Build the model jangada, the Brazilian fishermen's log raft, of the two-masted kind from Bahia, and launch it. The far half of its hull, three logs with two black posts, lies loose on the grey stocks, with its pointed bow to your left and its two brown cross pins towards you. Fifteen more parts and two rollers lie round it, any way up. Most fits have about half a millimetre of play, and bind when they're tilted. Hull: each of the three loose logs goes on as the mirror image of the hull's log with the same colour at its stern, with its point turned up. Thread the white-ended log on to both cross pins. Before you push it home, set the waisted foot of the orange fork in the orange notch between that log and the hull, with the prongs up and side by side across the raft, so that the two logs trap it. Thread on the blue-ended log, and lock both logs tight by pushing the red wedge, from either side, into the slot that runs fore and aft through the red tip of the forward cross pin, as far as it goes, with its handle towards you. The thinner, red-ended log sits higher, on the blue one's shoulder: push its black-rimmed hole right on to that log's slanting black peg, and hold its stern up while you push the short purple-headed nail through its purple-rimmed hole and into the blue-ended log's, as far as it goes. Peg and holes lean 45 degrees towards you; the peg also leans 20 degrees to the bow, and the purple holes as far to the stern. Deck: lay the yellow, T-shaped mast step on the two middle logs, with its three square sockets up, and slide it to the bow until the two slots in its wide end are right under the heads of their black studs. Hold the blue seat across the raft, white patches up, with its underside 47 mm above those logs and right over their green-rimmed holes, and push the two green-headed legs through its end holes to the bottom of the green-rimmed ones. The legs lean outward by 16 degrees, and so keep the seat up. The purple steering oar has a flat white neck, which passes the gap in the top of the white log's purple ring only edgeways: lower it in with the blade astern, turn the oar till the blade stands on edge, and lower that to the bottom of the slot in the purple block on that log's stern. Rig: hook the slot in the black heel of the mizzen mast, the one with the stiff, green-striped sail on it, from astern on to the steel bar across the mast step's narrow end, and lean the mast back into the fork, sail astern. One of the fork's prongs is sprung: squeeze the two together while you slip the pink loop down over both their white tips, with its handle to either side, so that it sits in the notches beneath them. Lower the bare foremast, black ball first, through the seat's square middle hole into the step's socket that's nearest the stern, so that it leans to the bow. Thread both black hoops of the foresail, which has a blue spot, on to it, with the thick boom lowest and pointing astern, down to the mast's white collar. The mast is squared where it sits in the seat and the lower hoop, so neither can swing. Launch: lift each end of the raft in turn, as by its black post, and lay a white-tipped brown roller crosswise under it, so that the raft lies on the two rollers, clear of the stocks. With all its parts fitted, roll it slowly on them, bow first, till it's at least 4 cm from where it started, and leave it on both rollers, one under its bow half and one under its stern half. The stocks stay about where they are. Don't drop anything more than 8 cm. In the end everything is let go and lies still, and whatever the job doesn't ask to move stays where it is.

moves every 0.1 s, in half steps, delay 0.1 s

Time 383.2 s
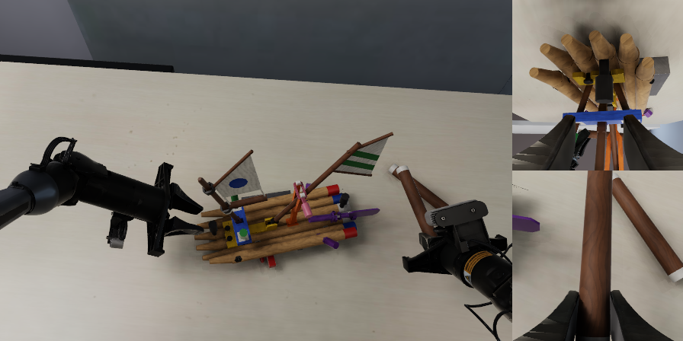C557 R573669328489572569598497519021 L473660328576565503496499600033

R454574523484496506490 L505494508
R463568514488496501490 L505494508
R479544508494496499490 L503496506
R489522507
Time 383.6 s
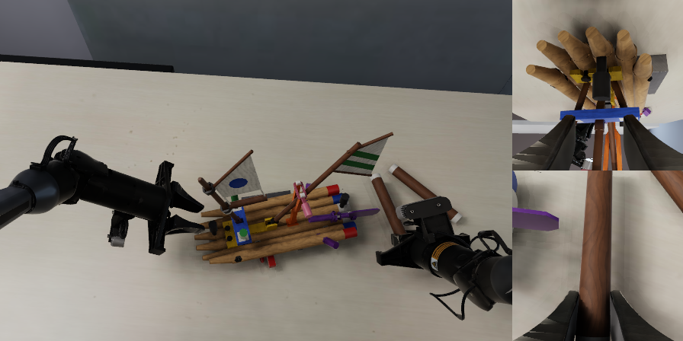C557 R567679331486576563598501521021 L473659329576565504496499600033

R494510505
R496506504
R496506502
R496506502
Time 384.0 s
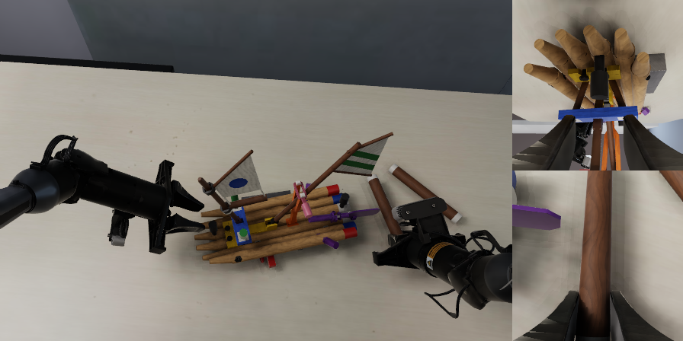C557 R566680331486576563598501521021 L473659329576565504496498600033

R496506500
R498506500
hold
hold
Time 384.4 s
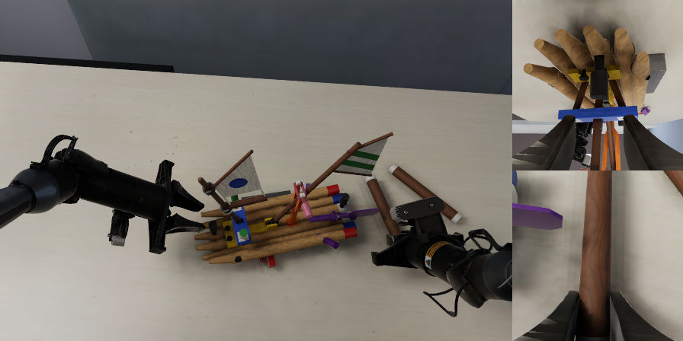C557 R566681332485577563598501522021 L473659329576565504496498600033

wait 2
L501506494
L503514490500502500500
L509526489
L511536489
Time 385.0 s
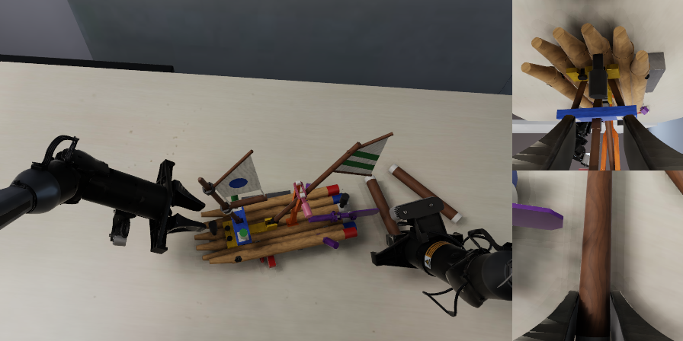C557 R566681332485577563598500522021 L474660329576565504496498600033

L515544490
L515544492
L513536493
L509530493
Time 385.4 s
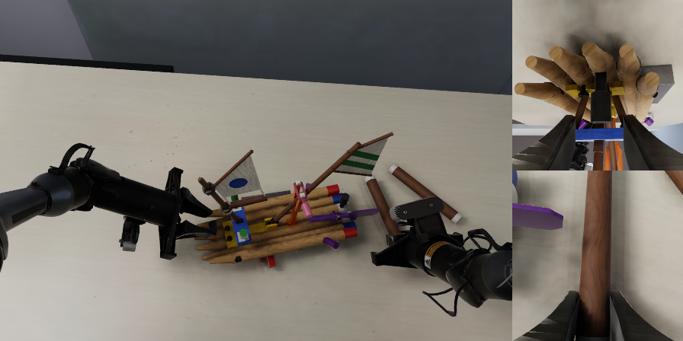C557 R566681332485577563598500522021 L477666329576565504496498600033

L509526491
L507524491
L507524491
L505522491
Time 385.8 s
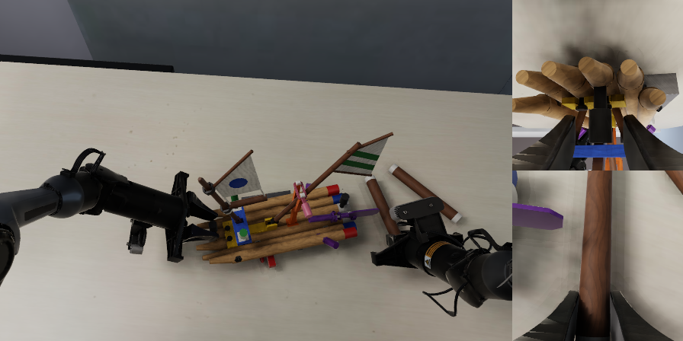C557 R566681332485577563598500522021 L479669329576565504496498600033

L503514494
L500504498498500500500
hold
hold
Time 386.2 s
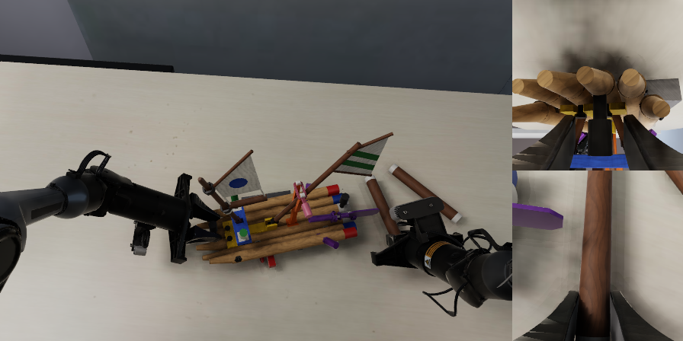C557 R566681332485577563598500522021 L480670329576565504496498600033

hold
L500502496
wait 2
L500500496500500500466
L500500496500500500466
L500500498500500500481
L500500498500500500485
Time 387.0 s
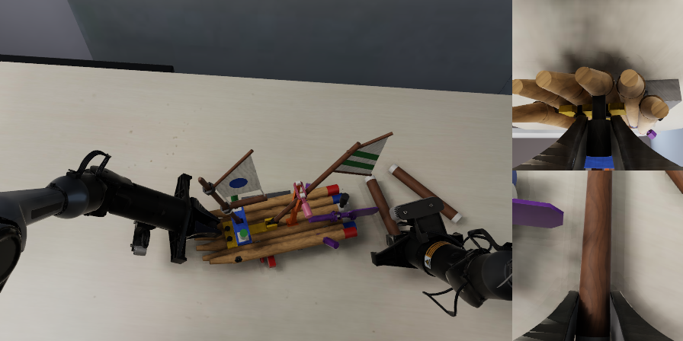C557 R566681332485577563598500522021 L480670329576565504496498600016

L500500498500500500485
L500500498500500500485
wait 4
L497502494498502498490
L495502488
L495504488497502494490
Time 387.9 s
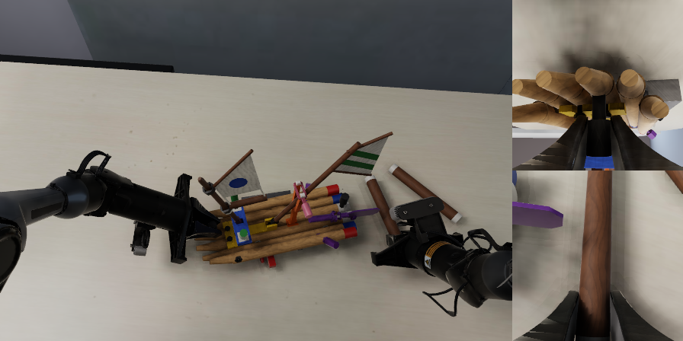C557 R566681332485577563598500522021 L480670329576565504496498600016

L493504491499502492490
L493506491499502490490
L495506492501504488490
L495506494501504486490
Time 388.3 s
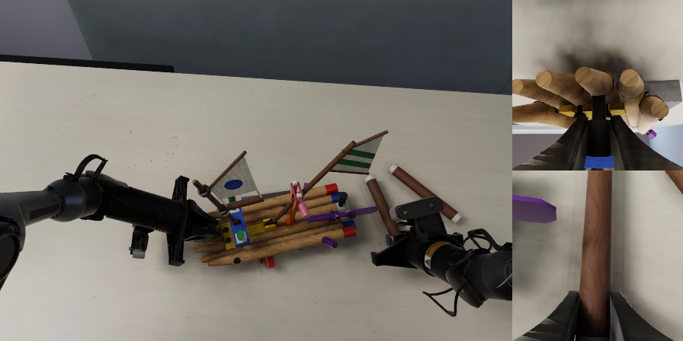C557 R566681332485577563598500522021 L479671329578562505495498600016

L495506494501504486490
L495506494501504488490
L493506495501504488490
L496504498501502492490
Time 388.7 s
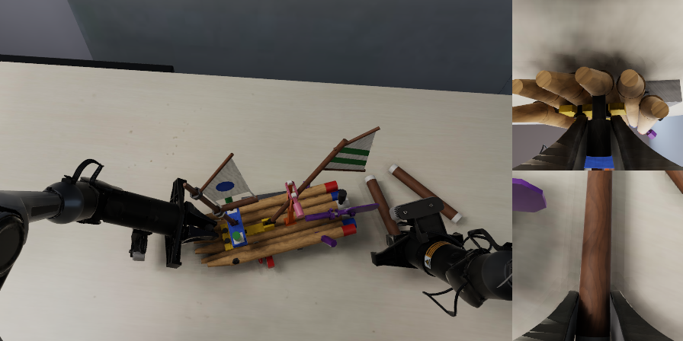C557 R566681332485577563598500522021 L478672329582557505496497600016

L498502504
hold
hold
hold
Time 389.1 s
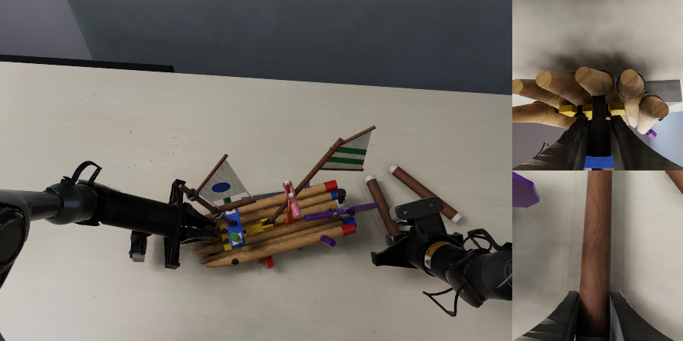C557 R566681332485577563598500522021 L478672329583556505496497600016

hold
hold
hold
hold
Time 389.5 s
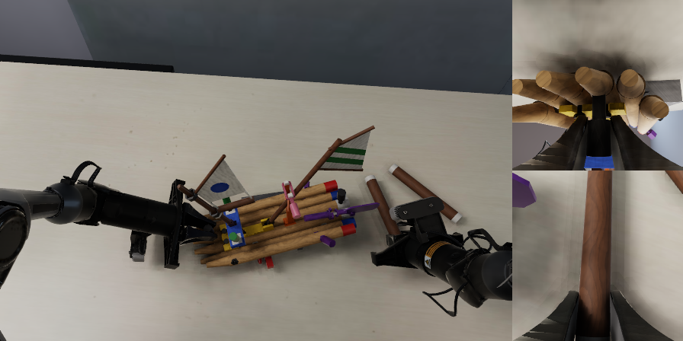C557 R566681332485577563598500522021 L478672329583555505496497600016

hold
hold
R497502494
R493506489496500500490
R480506484
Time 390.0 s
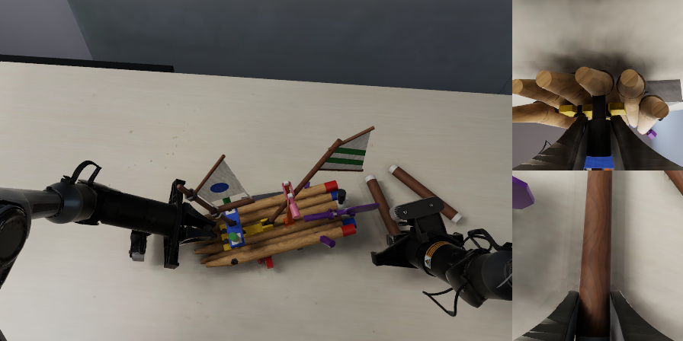C557 R566681332486577563598500522021 L478672329583555504497497600016

R466508481
R456502482500500500490
R452494487504500500490
R452494485
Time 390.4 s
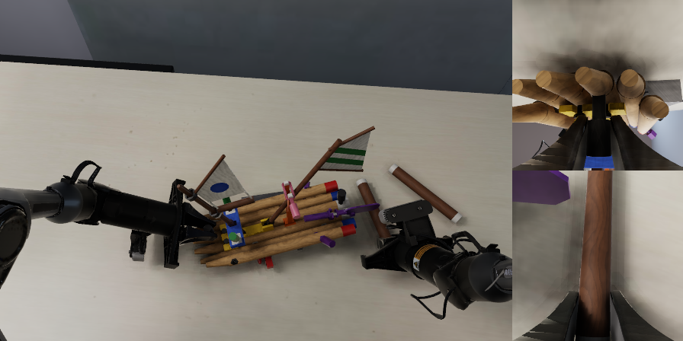C557 R560682330485577562597501522021 L478672329583555504497497600016

R450494485
R452496483
R452500481500500500490
R452498481
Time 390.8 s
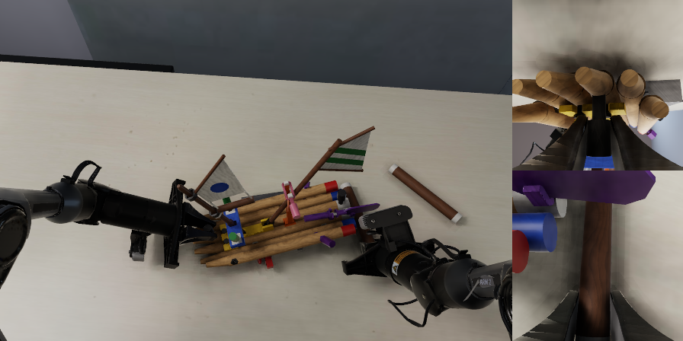C557 R552682328485577562597500523021 L478672329583555504497497600016

R452498481
R452496487502500500490
R459494492
R466492497504502502490
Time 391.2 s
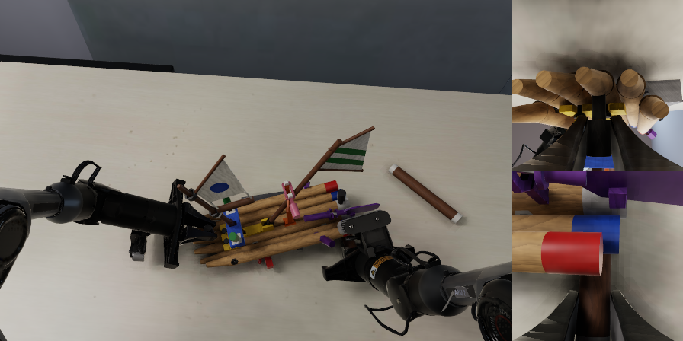C557 R542682325485577562597500524021 L478672329583555504497497600016

R472492497
R476492498
R480492500
R480492500
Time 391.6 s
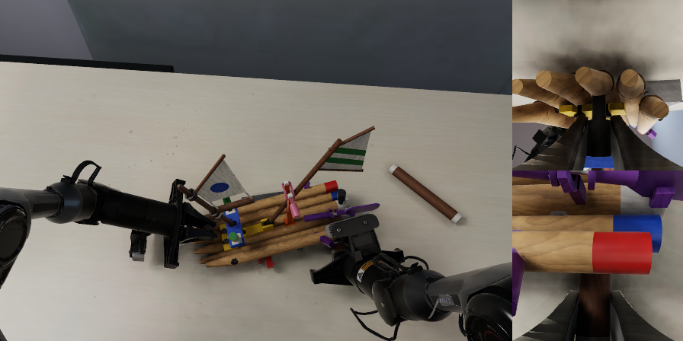C557 R538682324485577562597500523021 L478672329583555504497497600016

R482492500
R484492502
R492496503
R498500502
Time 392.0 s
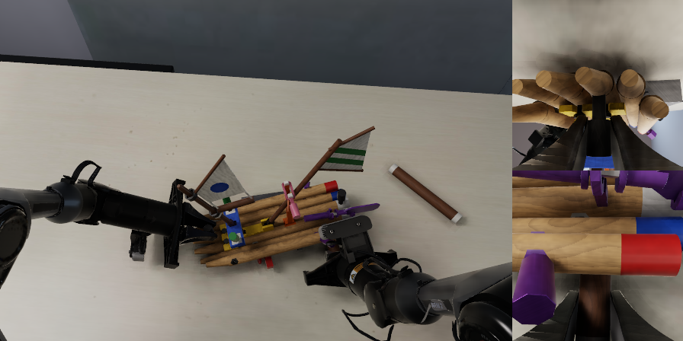C557 R536682324485577562597500523021 L478672329583555504497497600016

hold
hold
R500498504
R500498504
